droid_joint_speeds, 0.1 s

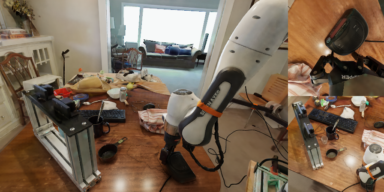R joints -3 14 5 -151 -4 167 2, 421 23 24, 0 0 -100, -7 100 0, 72. Camera 240 495 572, 54 -72 -44, -77 -63 8

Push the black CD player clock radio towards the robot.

[-0.01, 0.00, 0.00, 0.00, 0.00, 0.00, 0.00, 0.14]
